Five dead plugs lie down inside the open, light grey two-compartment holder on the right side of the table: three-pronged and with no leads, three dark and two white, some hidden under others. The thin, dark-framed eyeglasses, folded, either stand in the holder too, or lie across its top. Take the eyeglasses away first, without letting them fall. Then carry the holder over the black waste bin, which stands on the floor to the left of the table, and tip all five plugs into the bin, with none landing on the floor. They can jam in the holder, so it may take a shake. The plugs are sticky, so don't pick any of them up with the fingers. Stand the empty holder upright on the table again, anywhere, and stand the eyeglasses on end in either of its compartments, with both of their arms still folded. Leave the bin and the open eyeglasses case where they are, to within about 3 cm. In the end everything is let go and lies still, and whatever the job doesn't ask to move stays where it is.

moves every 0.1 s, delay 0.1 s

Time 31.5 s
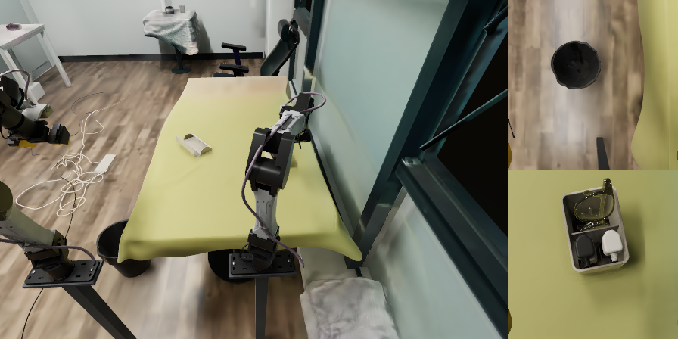C542 R533655469487573567598500519094 L338629427500588547600497504094

R501509514505493503500
R499503507503495502500
R499500504502496502500
R499499503502497502500
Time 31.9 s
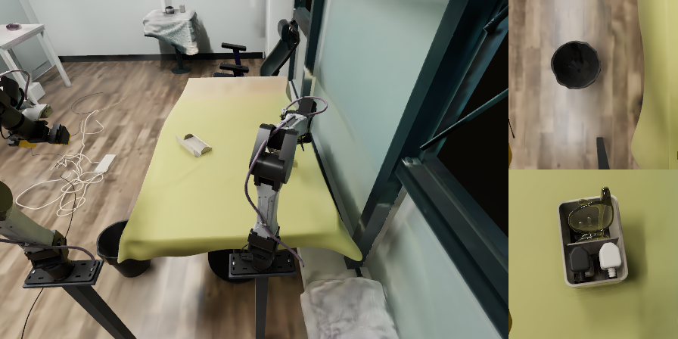C542 R533658472484572568597500523094 L338629427500588547600497504094

R500498503502498502500
R500498503502498502500
R500498503502498502500
R500498503
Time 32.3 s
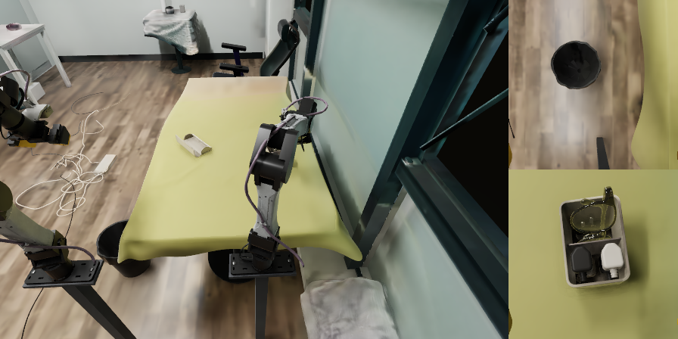C542 R533658472483572568597501524094 L338629427500588547600497504094

R500497502
R500496502
R501497501
R501497501
